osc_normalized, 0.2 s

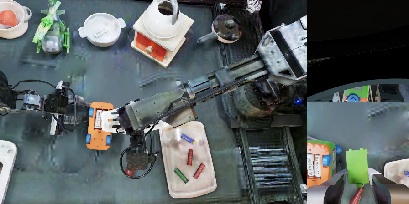R -80 -59 107, 24 -6 -97, 2 -100 7, 34. L -35 58 14, -4 -91 -41, 98 -11 16, 22. Camera -253 3 713, 33 -18 -92, -7 -98 17

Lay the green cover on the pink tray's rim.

[0.033, -0.161, -0.016, 0.026, 0.089, 0.039, 0.23, 0.000, 0.000, 0.000, 0.000, 0.000, 0.000, 1.00]
